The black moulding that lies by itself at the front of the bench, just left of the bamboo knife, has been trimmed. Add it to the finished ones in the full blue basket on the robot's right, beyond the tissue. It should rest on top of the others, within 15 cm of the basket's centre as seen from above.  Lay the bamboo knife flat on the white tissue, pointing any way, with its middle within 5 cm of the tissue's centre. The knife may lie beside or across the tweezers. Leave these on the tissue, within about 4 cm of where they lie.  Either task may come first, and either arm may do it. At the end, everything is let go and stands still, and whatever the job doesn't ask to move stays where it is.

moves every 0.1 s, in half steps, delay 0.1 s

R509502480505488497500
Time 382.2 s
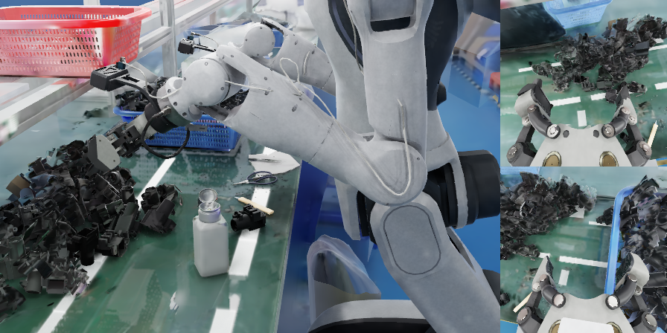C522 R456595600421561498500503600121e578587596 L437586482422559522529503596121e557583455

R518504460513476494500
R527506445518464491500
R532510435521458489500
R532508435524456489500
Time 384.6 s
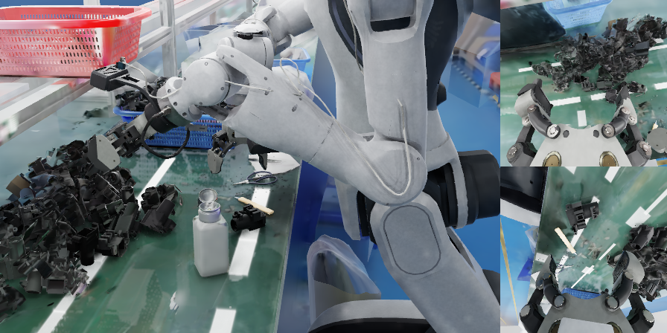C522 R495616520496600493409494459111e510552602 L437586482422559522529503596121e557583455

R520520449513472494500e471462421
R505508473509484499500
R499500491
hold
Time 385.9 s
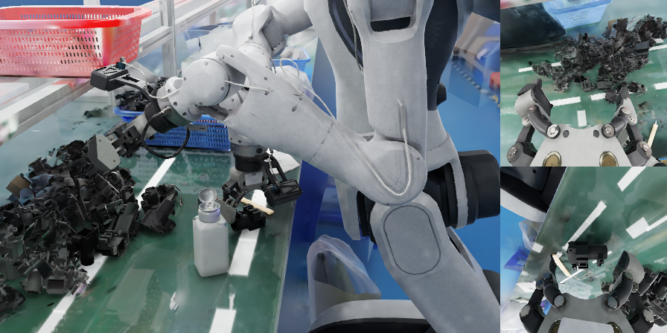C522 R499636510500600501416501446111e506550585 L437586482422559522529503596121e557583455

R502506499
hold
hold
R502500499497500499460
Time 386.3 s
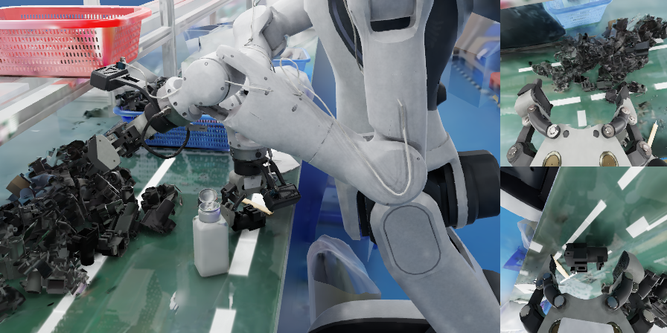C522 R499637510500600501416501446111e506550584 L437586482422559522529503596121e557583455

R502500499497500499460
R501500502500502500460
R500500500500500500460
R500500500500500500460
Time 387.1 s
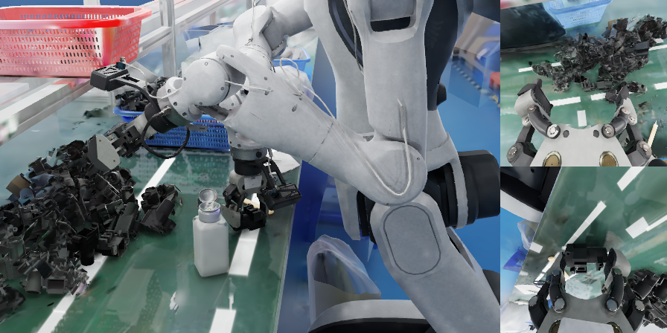C522 R500636510500600501416501446076e506549585 L437586482422559522529503596121e557583455

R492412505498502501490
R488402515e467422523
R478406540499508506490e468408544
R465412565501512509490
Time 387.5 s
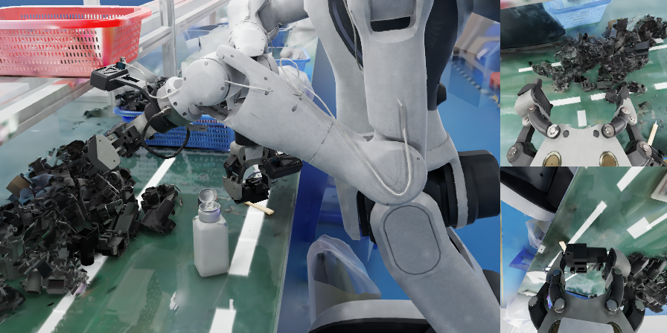C522 R500619512502600500415501448076e502540590 L437586482422559522529503596121e557583455

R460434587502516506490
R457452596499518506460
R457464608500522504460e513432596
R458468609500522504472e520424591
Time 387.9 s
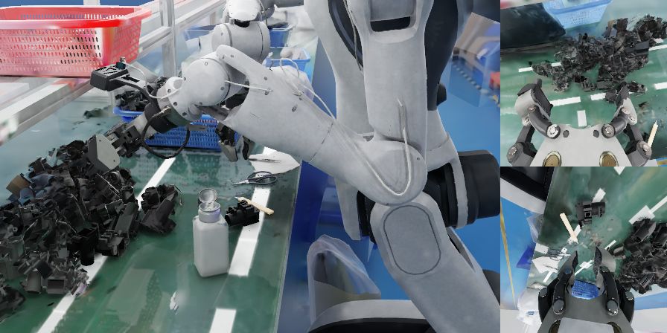C522 R493607529498600500409498458020e501529604 L437586482422559522529503596121e557583455

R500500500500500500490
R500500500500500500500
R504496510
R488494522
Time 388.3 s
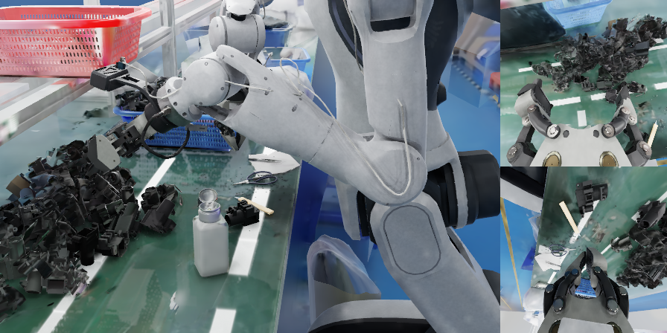C522 R490605536497600500407497463000e502522610 L437586482422559522529503596121e557583455

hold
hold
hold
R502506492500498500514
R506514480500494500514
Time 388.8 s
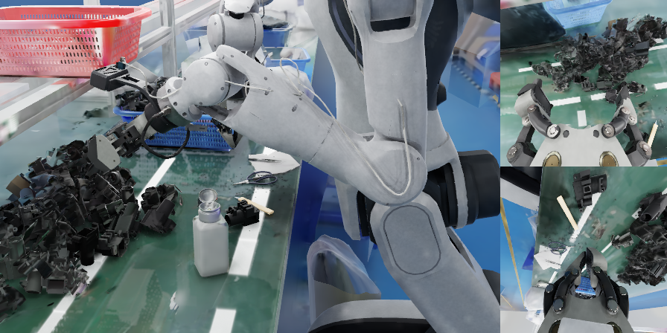C522 R490605536497600500407497463003e502521610 L437586482422559522529503596121e557583455

R511522465501492497532e485488457
R512526459501492497523e483486447
R506524461503490501533
R510524460502490499523
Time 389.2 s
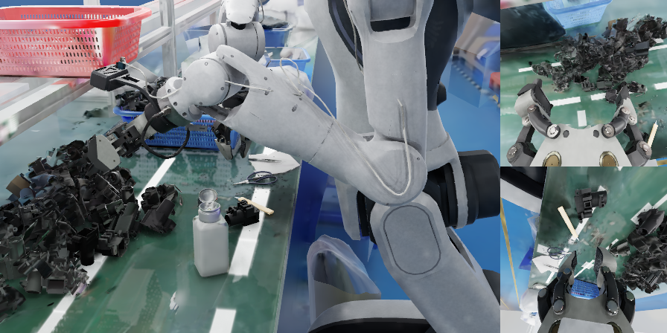C522 R492609530498600500409498458038e500521604 L437586482422559522529503596121e557583455

R514526458501490497533
R514528458501490497523
R514528455502490499533e494504449
R514526455500490500523e496504448
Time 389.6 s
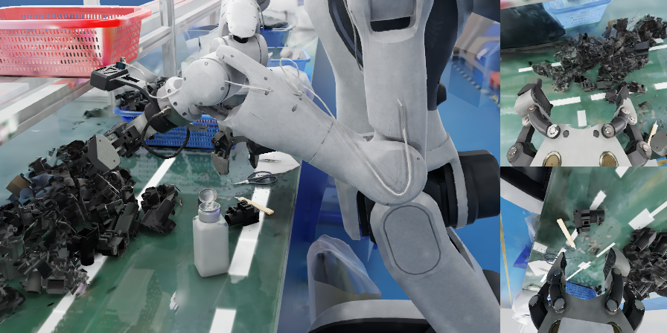C522 R494614522499600501412500452079e499524596 L437586482422559522529503596121e557583455

R511520465500492500524
R507516474501494497514
R505510485501496497508
R503504493
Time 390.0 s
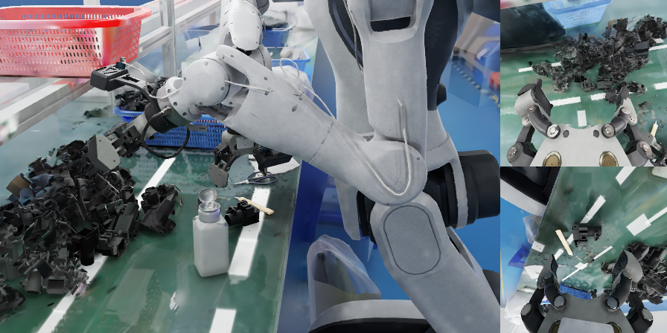C522 R496618516500600501415501448107e498525588 L437586482422559522529503596121e557583455

hold
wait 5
R502522499500502500500
R501544497
R503558498500502500500
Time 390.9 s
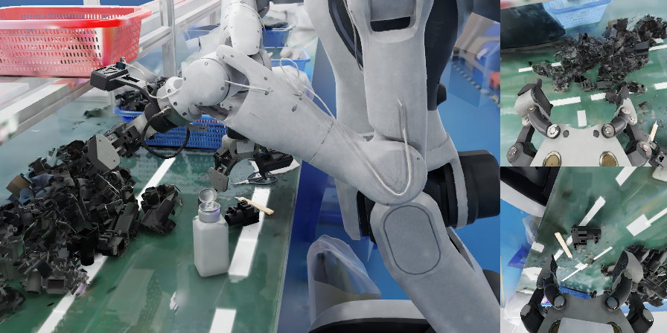C522 R496621515500600501415501448108e499527587 L437586482422559522529503596121e557583455

R503562498
R503556501
R503548501
R503536501e510534496
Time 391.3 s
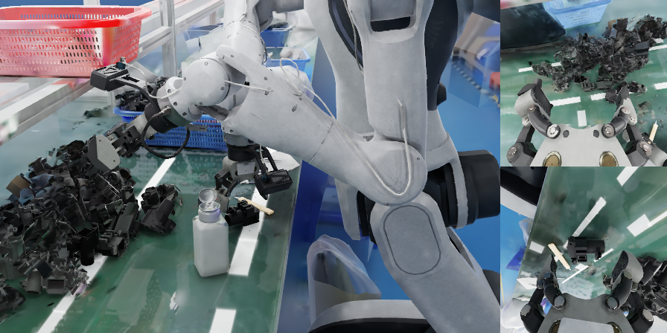C522 R496633515500600500414500449108e500534585 L437586482422559522529503596121e557583455

R503528501e509530499
R502516499
R498506501
hold
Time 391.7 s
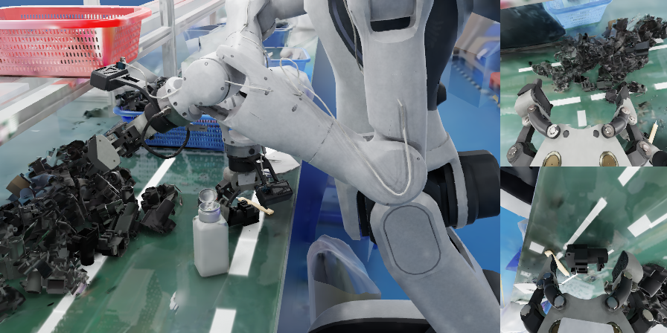C522 R496637515500600501414501449108e501538584 L437586482422559522529503596121e557583455

hold
hold
R498500501500502500460
R500500500500502500460
R498500501500500500460
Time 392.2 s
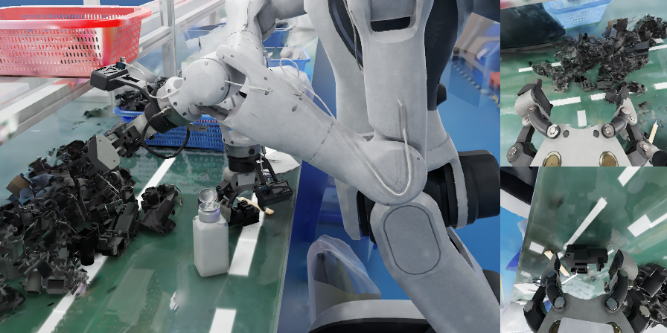C522 R496638515500600500414500449086e501538584 L437586482422559522529503596121e557583455

R499500503500500500460
R498500501500500500460
R500500500501500502460
hold
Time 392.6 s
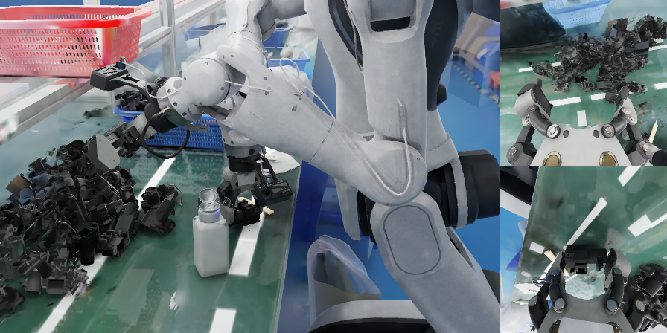C522 R496638515500600501414500449076e501538584 L437586482422559522529503596121e557583455

hold
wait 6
R500466500
R500434500
R490406506498504501490
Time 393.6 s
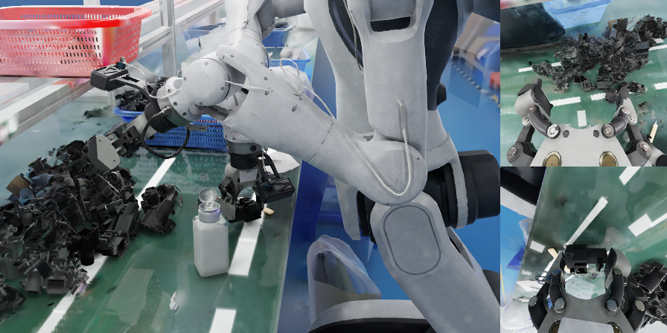C522 R497634515500600502414501449076e501536585 L437586482422559522529503596121e557583455

R486396519498506501490
R476402544498510504490
R469412567499514506490
R461434591499518506490
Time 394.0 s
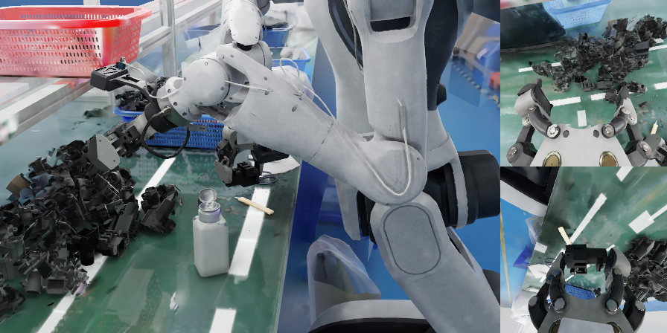C522 R495614521500600501412500453076e499525595 L437586482422559522529503596121e557583455

R456450603497522507490
R457460612499524506490
R459464611499524506490e538454597
R459464611499524506490e545456590
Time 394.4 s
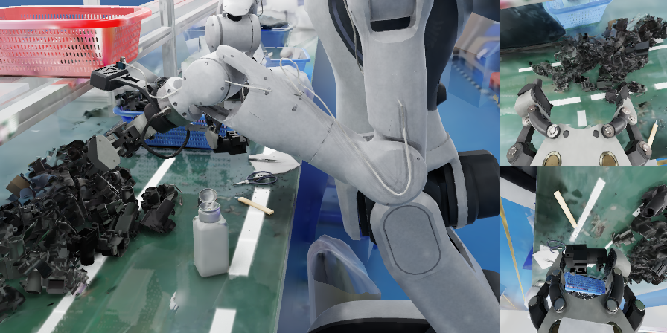C522 R488605541496600500406497466076e504517614 L437586482422559522529503596121e557583455

R458464614499524506490
R459464611499524506490
R460464613499524506490
R460464613499524506490
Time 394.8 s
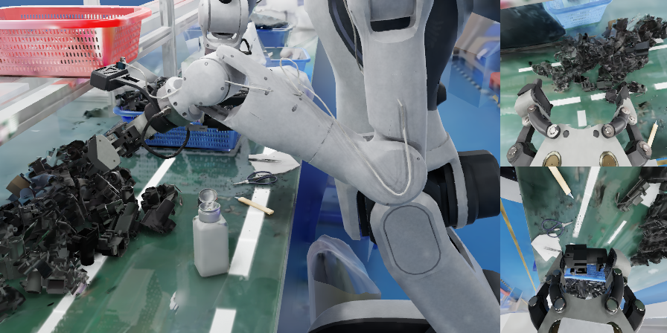C522 R480597566493600501402493483076e516510633 L437586482422559522529503596121e557583455

R460466613499524506490
R459470611499524506490
R456472613499524506490
R457478615499522506490
